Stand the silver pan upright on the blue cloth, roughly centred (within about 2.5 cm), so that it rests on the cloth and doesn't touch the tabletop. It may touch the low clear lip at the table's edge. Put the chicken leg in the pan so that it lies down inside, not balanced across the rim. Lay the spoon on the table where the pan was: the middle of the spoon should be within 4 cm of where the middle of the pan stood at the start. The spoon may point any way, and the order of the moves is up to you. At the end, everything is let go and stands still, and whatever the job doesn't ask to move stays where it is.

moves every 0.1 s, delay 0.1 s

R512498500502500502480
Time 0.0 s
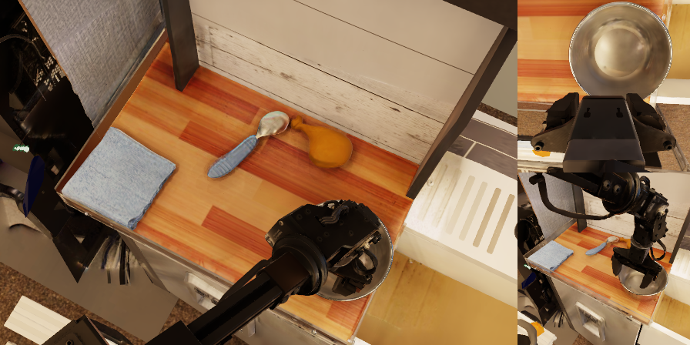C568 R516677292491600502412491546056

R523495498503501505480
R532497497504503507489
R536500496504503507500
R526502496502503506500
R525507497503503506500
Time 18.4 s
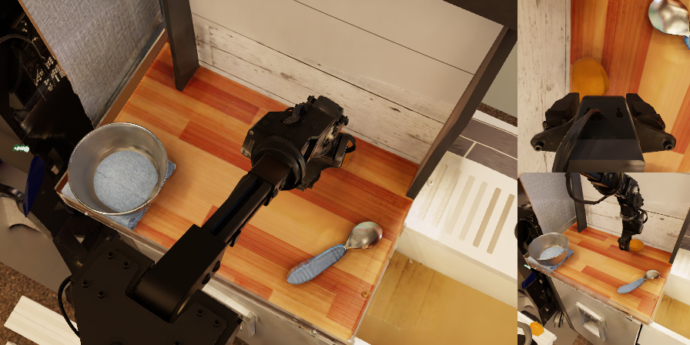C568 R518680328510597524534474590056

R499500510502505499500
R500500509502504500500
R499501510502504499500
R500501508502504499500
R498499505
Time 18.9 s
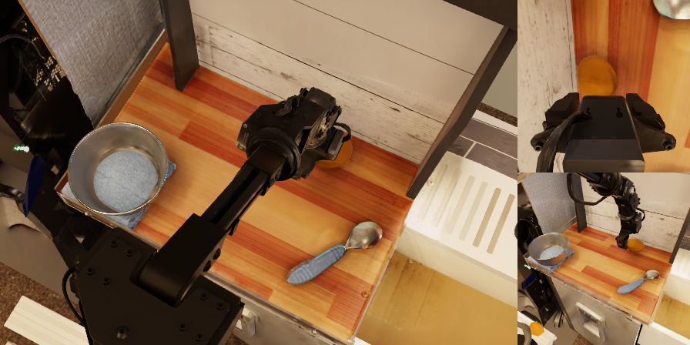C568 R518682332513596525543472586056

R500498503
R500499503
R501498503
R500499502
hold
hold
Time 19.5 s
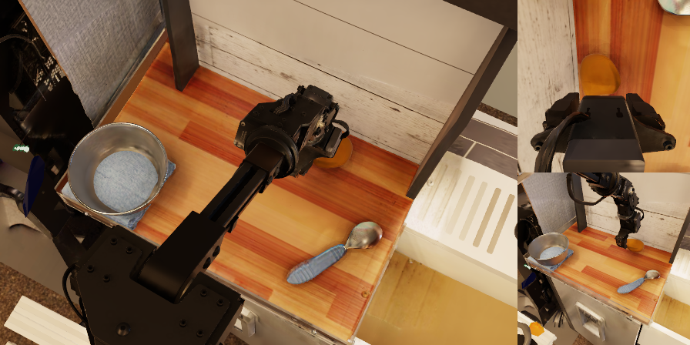C568 R517682332513596526543471585056

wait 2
R502506502
R503514504
R502517504
R502517503
R502513503
R501511503
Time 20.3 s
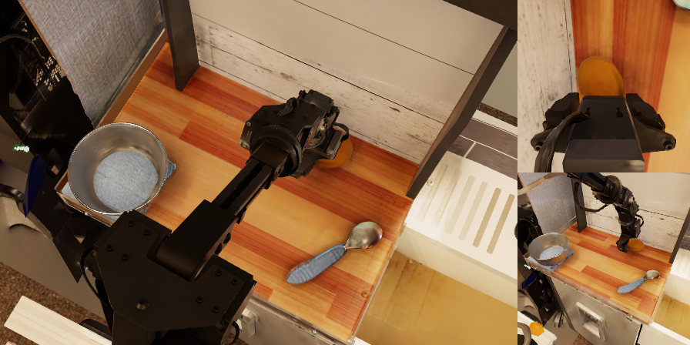C568 R518688334513596526543471585056

R501508502
R501505502
R497500495
R494496488
R490496482
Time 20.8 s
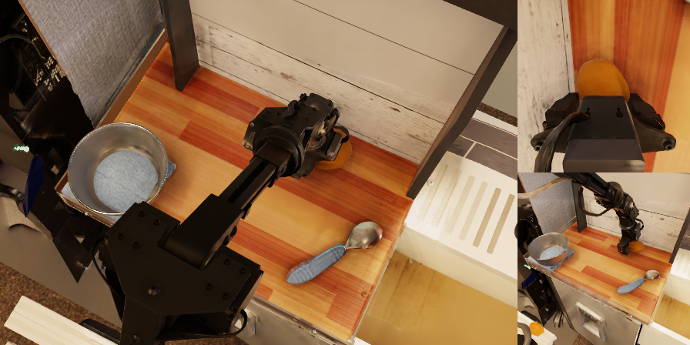C568 R518691334514596526543470585056

R488497478
R488497478
R489497479
R495489489
R500482499
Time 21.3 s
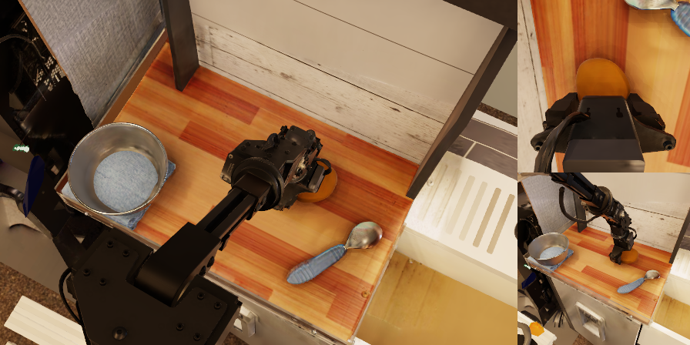C568 R513690325513596526543471585056

R501474502
R501467500
R501476501
R501489501
R500497499
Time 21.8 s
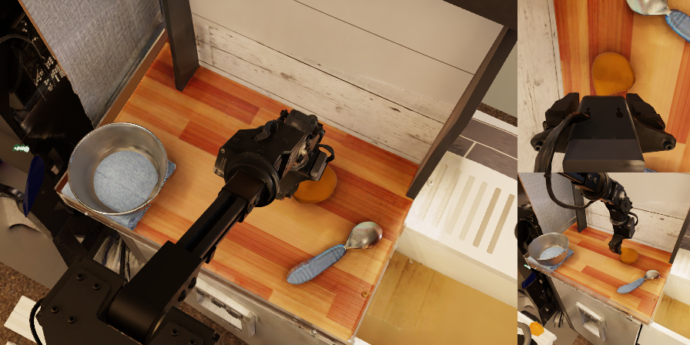C568 R513681325514595527543470585056

hold
hold
hold
hold
hold
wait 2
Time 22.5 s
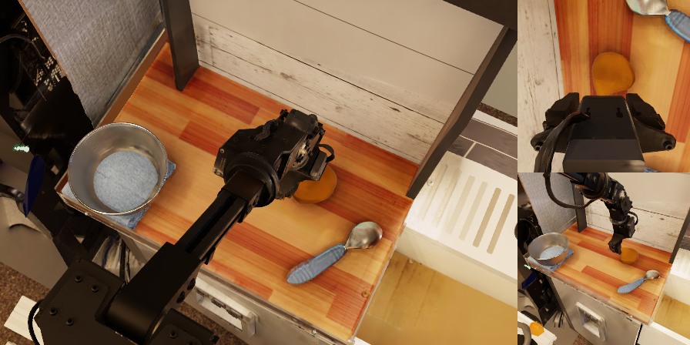C568 R513680325514595527543470585056

hold
R496504505495506504491
R493506510491511507491
R496505510494506504494
R495506508494505504500
R495503508493509505500
R496503509493508505500
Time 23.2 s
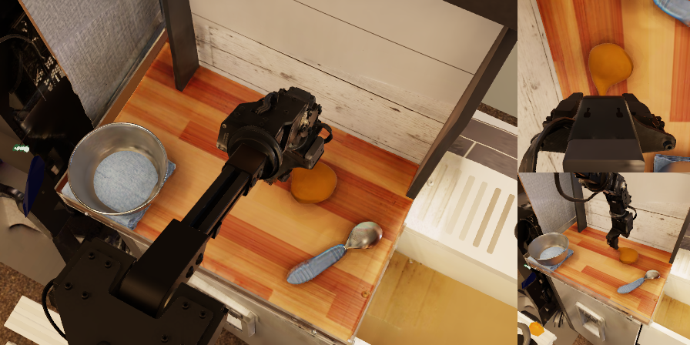C568 R511680328508599514560484579047

R495504509494506504500
R496506507494506504500
R496505507494505504500
R495506507495506504500
R497505505497504503500
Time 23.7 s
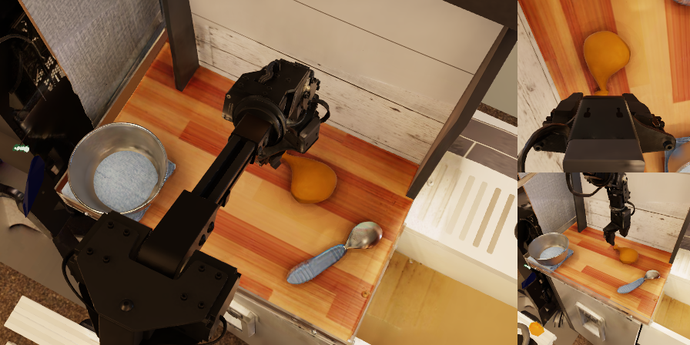C568 R510681331502600503568496573047

R498504503
R499502502
R499502501
R498502501
R498502501
R499502501
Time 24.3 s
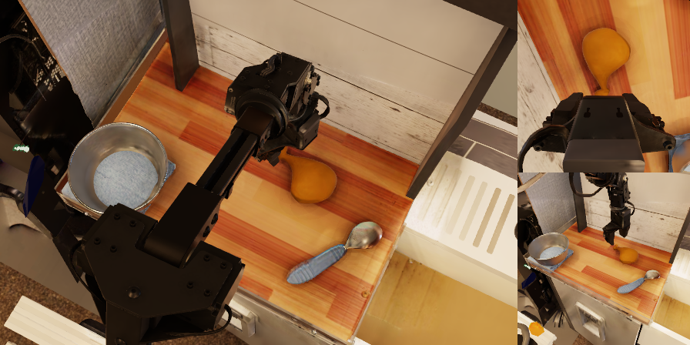C568 R510682332501600501569498572047

hold
hold
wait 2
R499513499
R499527498
R499526499
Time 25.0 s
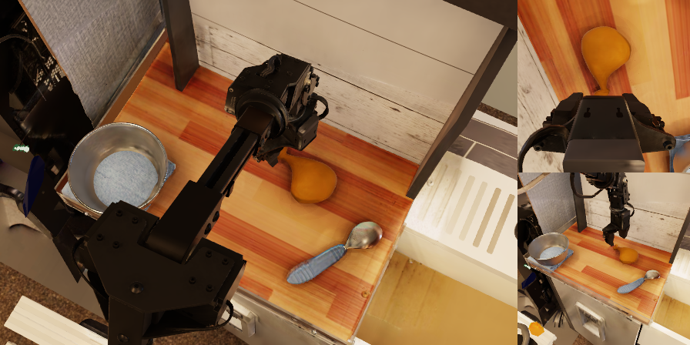C568 R509684332501600501569499572047

R499522497
R499514499
R499511498
R499506498500499500460
R500503498500499500460
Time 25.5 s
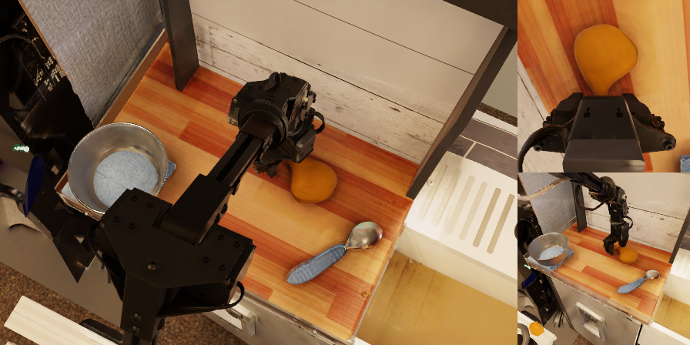C568 R509693332500600500569499572039

R500501499500499500469
R500501499500500500481
R499501499500500500481
R499501498500500500481
R499485500
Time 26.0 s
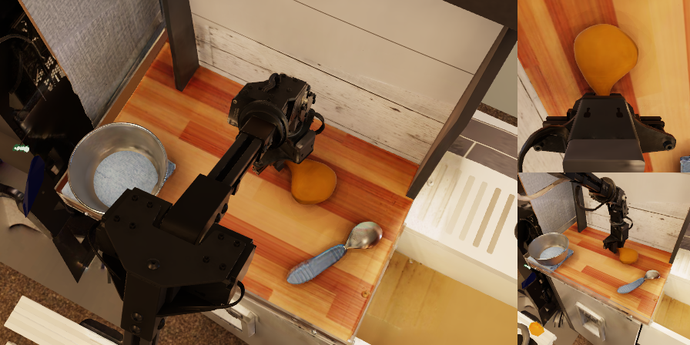C568 R509693332501600501569499572020

R498470501
R493462502
R489458504
R492473504
R497488503
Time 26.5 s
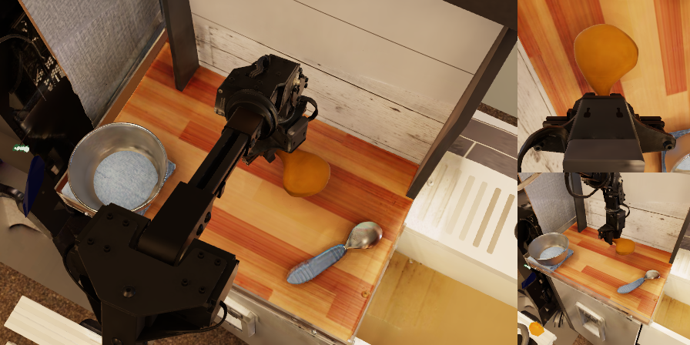C568 R505681331500600499569500573020

R501496501
R501496501
R500496501
R501496501
R501496501
R500497500
hold
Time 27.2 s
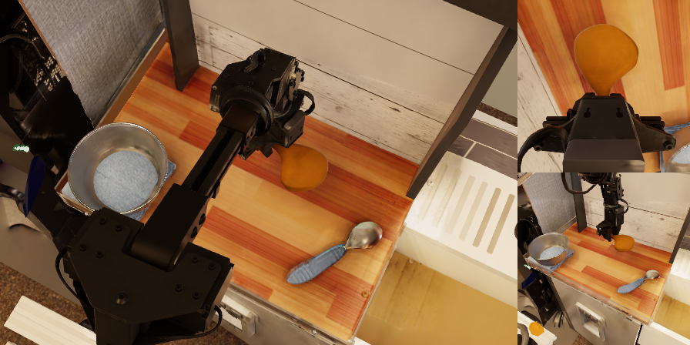C568 R505680331500600500569500572020

hold
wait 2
R488489498500493500490
R477478495500487500490
R467480496500485499490
R463490496500485500490
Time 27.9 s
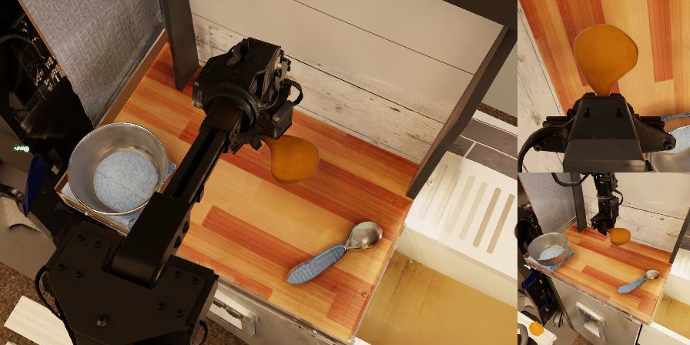C568 R500674331501600502563498578020

R464497495499485500490
R465499494499486500490
R463500495500486500490
R464501495500486500490
R463502495499485500490
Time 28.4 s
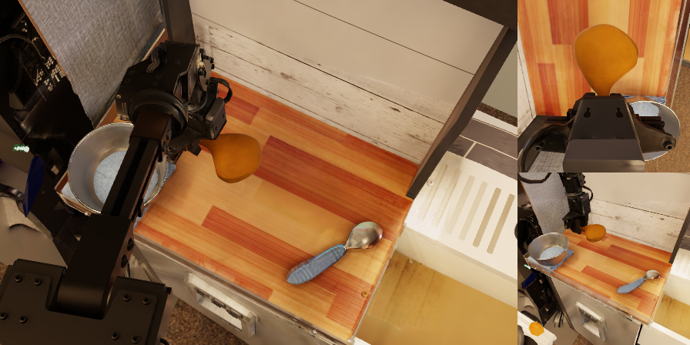C568 R482671328500600500543500590020

R463502495500485500490
R463503495500486500490
R464507495500486500490
R465512495500486500490
R465514493499486500490
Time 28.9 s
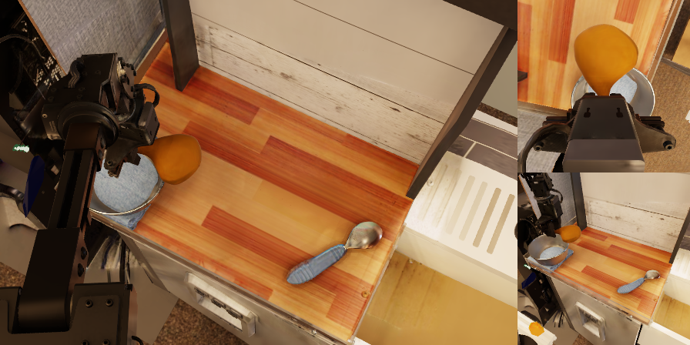C568 R464673325500600500522500598020

R473520494499486499490
R482525496500488499490
R488525496499490500490
R492521496498492499490
R494516496498495499490
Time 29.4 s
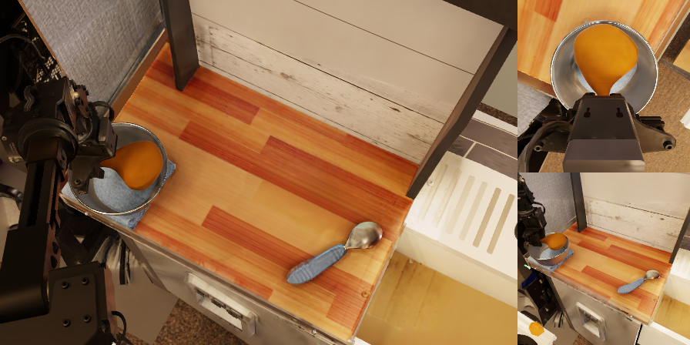C568 R453680324500600502503498600020

R496514497499496500490
R500514498
R501513498
R501513497
R501512498
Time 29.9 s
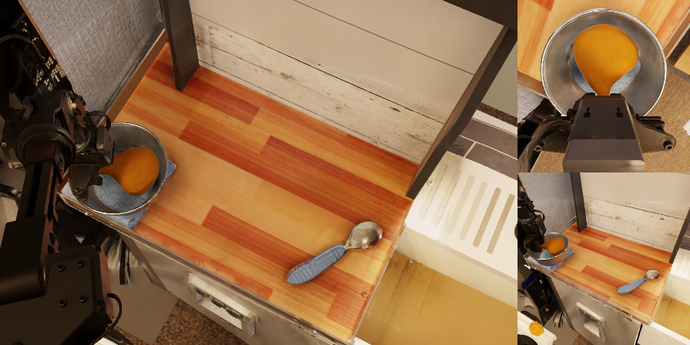C568 R452685324500600502499498600020

R501512498
R501511497
R500508497498499499514
R501506498498499499509
R501505498499499500506
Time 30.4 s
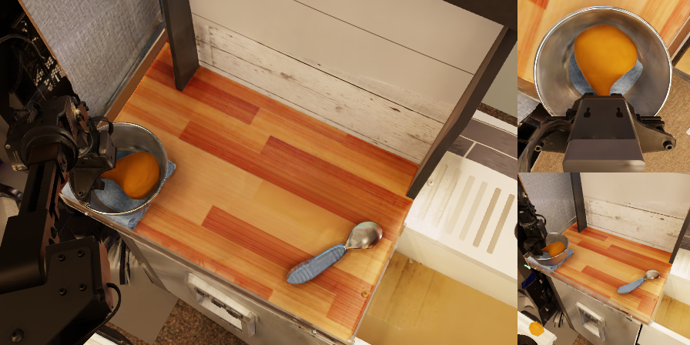C568 R452687324500600502499498600026

R501504498
R501504498
R500504498
R500503498
R501503499
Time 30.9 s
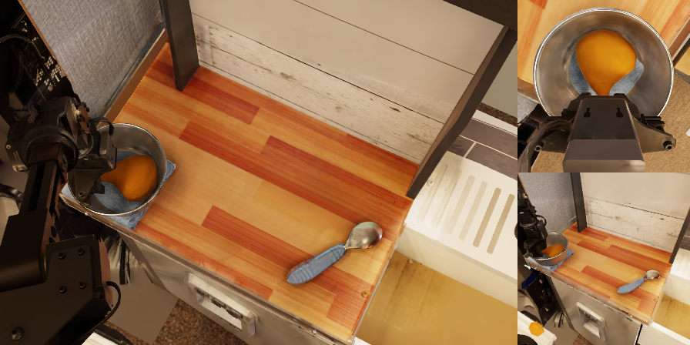C568 R452688323500600501499499600029

hold
hold
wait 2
R502491501
R503481503
R502472504
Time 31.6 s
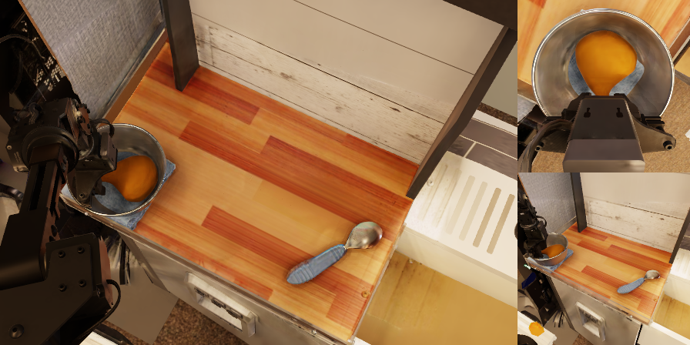C568 R452688323500600500498500600029

R501466503
R509454501
R518445498
R514462501503501500500
R505485503503501500500
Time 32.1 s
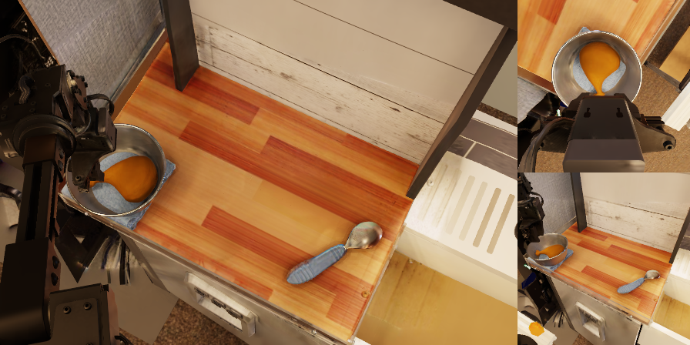C568 R456670322500600499497501600029

R501495501
R500497500
R501497500
R501497500
R500498501
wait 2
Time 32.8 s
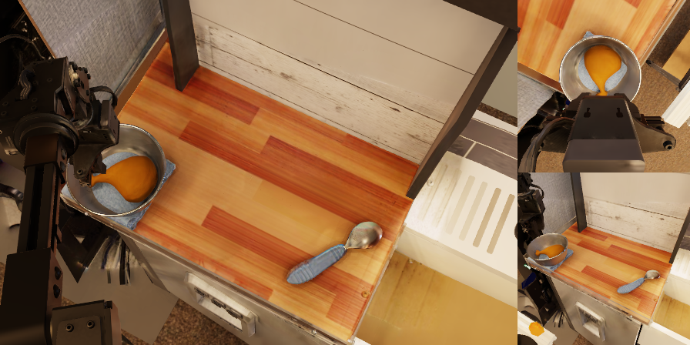C568 R457668322500600500498500600029

hold
hold
hold
hold
hold
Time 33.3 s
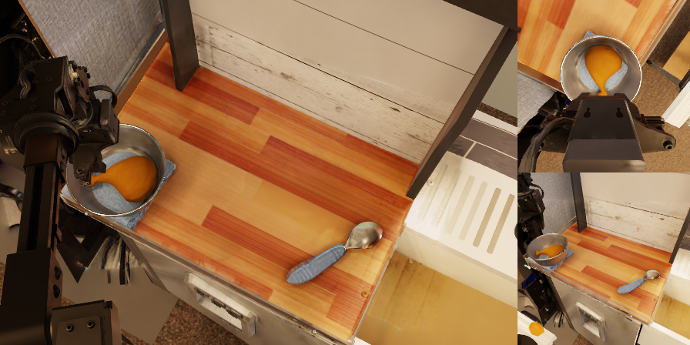C568 R457668322500600501498499600029

hold
hold
hold
hold
hold
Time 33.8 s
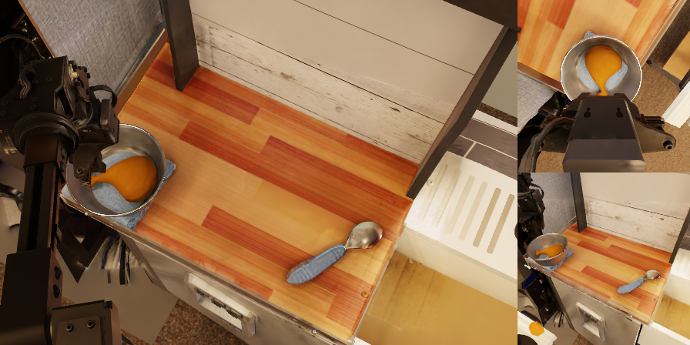C568 R457668322500600501498499600029

hold
hold
hold
hold
hold
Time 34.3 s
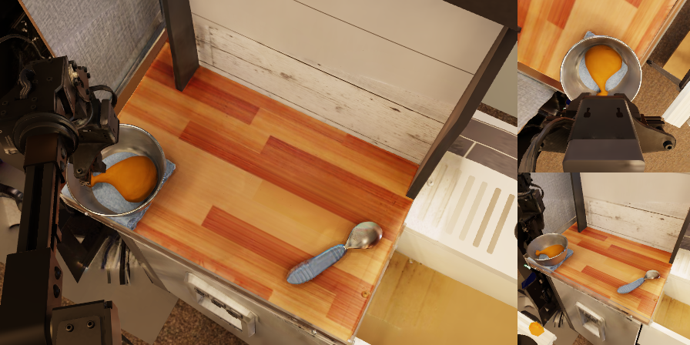C568 R457668322500600501498499600029

done
